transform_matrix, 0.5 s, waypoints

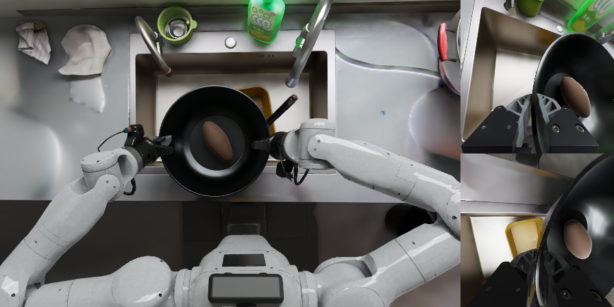R 318 -59 286, 3 39 -92, 5 92 39, 6. L 336 220 282, 39 -38 -84, -5 -92 39, 7. Camera 286 3 1243, 1 4 -100, 0 -100 -4
right matrix: -0.998 0.049 0.029 0.318 0.056 0.921 0.385 -0.059 -0.007 0.386 -0.922 0.286; gripper: 0.006
left matrix: 0.921 -0.049 0.386 0.336 0.108 -0.921 -0.375 0.220 0.373 0.388 -0.843 0.282; gripper: 0.007

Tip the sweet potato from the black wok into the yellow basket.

right matrix: -0.997 0.070 0.045 0.347 0.082 0.918 0.388 -0.102 -0.014 0.390 -0.921 0.287; gripper: 0.000
left matrix: 0.923 -0.076 0.377 0.371 0.079 -0.922 -0.379 0.178 0.376 0.380 -0.845 0.282; gripper: 0.000
